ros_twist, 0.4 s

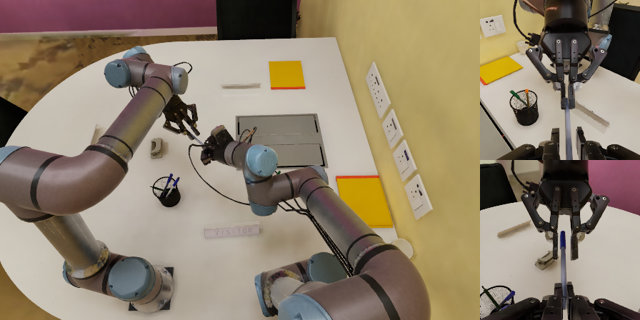R 394 72 285, 57 57 -60, 71 -71 0, 6. L 442 118 292, -54 -54 -65, -70 71 0, 21. Camera -154 -45 1080, 53 1 -85, -2 -100 -2

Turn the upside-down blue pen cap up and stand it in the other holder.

right_twist: {linear: {x: 0.000, y: 0.000, z: 0.000}, angular: {x: 0.00, y: 0.00, z: 0.00}}
right_gripper: {position: 0.000}
left_twist: {linear: {x: 0.000, y: 0.001, z: 0.000}, angular: {x: 0.00, y: -0.01, z: 0.00}}
left_gripper: {position: 0.000}
